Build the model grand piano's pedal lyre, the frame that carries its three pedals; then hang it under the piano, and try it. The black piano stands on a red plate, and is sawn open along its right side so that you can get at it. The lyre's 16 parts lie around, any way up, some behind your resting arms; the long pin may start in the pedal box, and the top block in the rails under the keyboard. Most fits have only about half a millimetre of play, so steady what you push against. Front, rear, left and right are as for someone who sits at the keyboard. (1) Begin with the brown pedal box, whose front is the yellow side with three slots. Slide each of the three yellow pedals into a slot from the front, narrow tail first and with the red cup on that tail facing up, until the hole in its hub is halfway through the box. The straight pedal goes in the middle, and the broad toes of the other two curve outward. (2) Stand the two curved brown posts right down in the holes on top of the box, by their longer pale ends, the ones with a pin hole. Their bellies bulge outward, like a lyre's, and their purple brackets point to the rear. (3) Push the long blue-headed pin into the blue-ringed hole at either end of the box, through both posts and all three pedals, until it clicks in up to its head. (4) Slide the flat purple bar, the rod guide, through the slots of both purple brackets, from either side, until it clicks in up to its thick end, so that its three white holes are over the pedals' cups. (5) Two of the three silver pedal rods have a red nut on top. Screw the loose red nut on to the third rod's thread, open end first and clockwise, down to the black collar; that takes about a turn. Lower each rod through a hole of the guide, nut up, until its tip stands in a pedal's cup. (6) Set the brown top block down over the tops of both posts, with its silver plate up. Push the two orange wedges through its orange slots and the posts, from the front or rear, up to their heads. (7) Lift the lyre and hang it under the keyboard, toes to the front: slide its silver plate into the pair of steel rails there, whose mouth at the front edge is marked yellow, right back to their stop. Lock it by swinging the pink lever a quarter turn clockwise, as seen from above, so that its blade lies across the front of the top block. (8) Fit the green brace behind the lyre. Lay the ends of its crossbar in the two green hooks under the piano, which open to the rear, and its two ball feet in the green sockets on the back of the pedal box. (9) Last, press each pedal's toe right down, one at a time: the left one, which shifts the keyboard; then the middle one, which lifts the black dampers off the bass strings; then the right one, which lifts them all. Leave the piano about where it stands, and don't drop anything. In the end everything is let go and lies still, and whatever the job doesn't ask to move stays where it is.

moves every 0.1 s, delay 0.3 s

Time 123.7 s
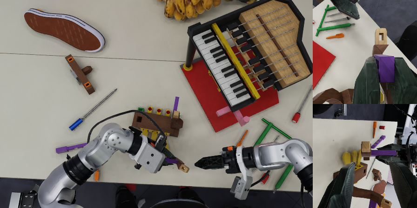C572 R531700270415552492448415495041e593660242 L517705273580554475452533418010e447687253

L501494501
L501495501
L500498501
hold
hold
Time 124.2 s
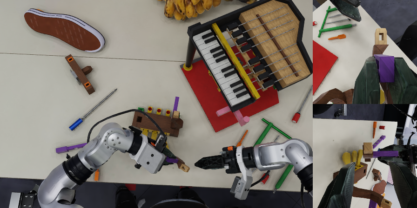C572 R531700270415552492448415495041e593660242 L517703273581554476452535419010e447687253

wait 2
R493506499
R487510499501500500500
R484511498
R486510498
R491507499
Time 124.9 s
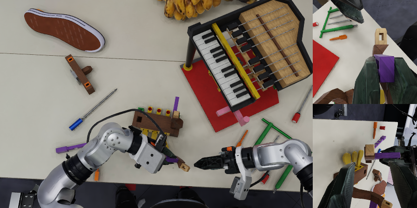C572 R530701270415552492448415495041e593661243 L517703274581554476453536419010e447687253

R492506499
R493505498
R492505498
R492505498
R492505498
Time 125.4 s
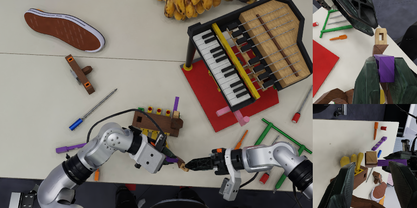C572 R525704270415552493448415494041e592663245 L517703274581554476453536419010e447687253

R493505498
R495503498
R497502498
R499501498500499501460
R499501498500499501460
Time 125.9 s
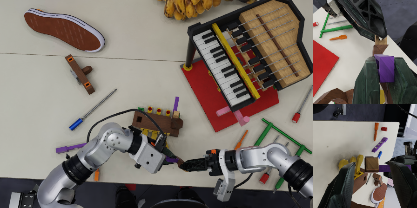C572 R522706270415552493448415494041e592665246 L517703273581553476453536419010e447687253

R499501499500499501474
R499501500500499500488
R500500499500499500488
R500500499500500500488
hold
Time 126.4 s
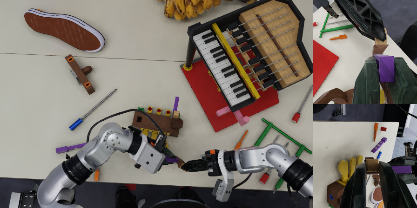C572 R521706269415552493449414494014e592665246 L517703274581554476453535419010e447687253

hold
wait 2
L500500500500500500516
L500500500500500500516
L500500500500500500512
hold
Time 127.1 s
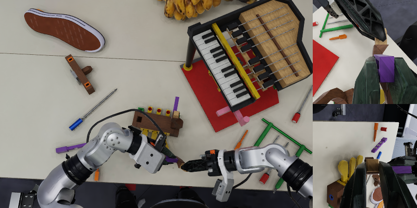C572 R521706269415552493449414494014e592665247 L517703274581554476453535419011e447687253

hold
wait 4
R496492507495506499490 L491494502
R491484514489512498490 L482489504
R487479517485516499490 L477485506
R486481517483517499490 L477485506
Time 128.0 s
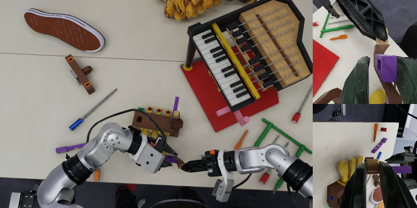C572 R521706269415552493448415495014e591665247 L517703274581554476453536419025e446687252

R488484520484518498490 L470496507497495500500
R491486524486519497490 L463505508494490500500
R495490523489517497490 L466510505494490500500e485489480
R494487523490517498490 L466511506494489500500e487488481
R491487518488515498490 L467509510495486497500
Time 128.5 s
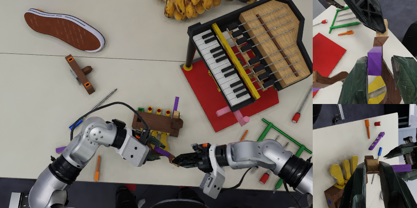C572 R515698273416554495446419524016e590663250 L506698278584551482460536416026e442683249

R491489511490510499490 L475507509496488497500
R490490511488511499490 L474505512497487497500
R489488514487513498490 L470507514496485497500
R486486516485515498490 L464510517494481497500
R487487517485516497490 L464510518494480496500
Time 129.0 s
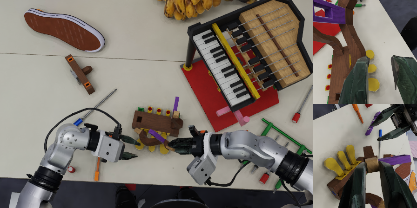C572 R512694282418557506452426548016e587661253 L493703281587549491475528407026e437681240

R487488517484516497490 L466511518494480497500
R488488519484517497490 L467511518494480497500
R489489520484518498490 L469511518494480497500
R489489520485518498490 L471512518493480497500
R488489520485518498490 L473512518493480497500
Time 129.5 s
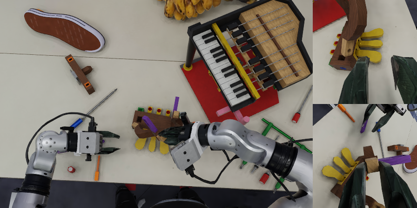C572 R506689287422562509461441570016e582658259 L480709287589545509501519402026e436681237

R488489522485518498490 L474513517493479497500
R488489522485518498490e475496515 L477514517493479497500
R489489522486518498490e474496513 L480513517493479497500
R488488521486517499490 L486509512495486498500
R489488521486518499490 L492505505497493499500
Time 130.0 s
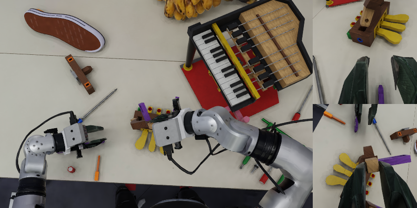C572 R500687294428568512479462590015e573654266 L469714295585543531530509405026e437683236

R488490520486518499490 L495502501
R489490520486517498490 L497500500
R493491515491512499490 L497500500
R495493514492511500490 L497500500
R495496512493510499490 L497501500
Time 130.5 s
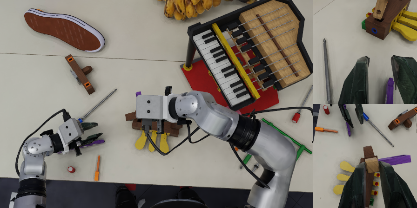C572 R494685302434574512503487599015e560652271 L466717298581543540543503410026e437684236

R492495511493509499490 L498501500
R496494510495508500490
R498497507498505500490
R499500504
R498503502
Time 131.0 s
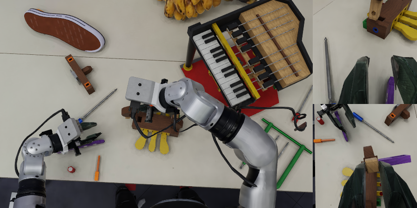C572 R491684306437577512517499599015e552651272 L465717298580543541544503410026e437684236

R499504502
R498501501
R497497501
R498496501
R498496501
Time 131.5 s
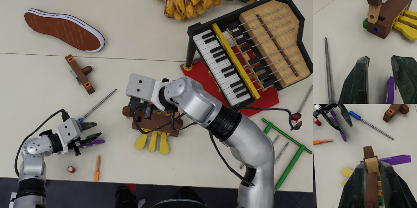C572 R492687307438578512520501598015e551652273 L465717298580543541544503410026e437684235

R498496501
R498495501
R498496501
R499497501
R499498501
hold
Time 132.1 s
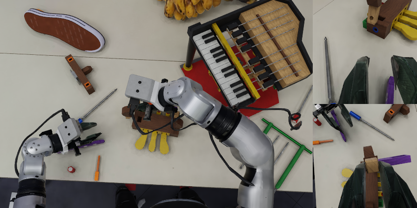C572 R491687307438577512519500598015e550651273 L465717298580543541544503410026e437684235

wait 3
R501500500498504493490
R501501500497508486490
R503504501495511480490
R509507505494514479490
R511505507496512486490
R513503509498509493490
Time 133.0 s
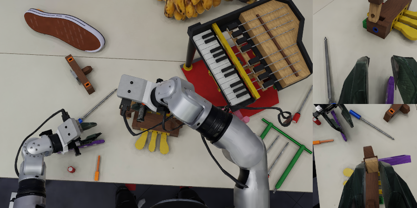C572 R489685306445583513521499598015e545649271 L465717298580543541544503410026e437684235

R511502507500505498490
R507503504
R504503502
R504504501
R503503502
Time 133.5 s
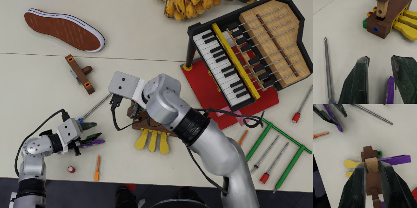C572 R490686307459590515531499595015e534646268 L465717298580543541544503410026e437684235

R503502501
R502501501
hold
hold
hold
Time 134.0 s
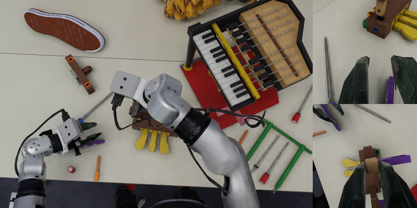C572 R491687307460590515532499595015e534646268 L465717298580543541544503410026e437684235

hold
hold
R499500499499501500490
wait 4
R500501500
R500502500
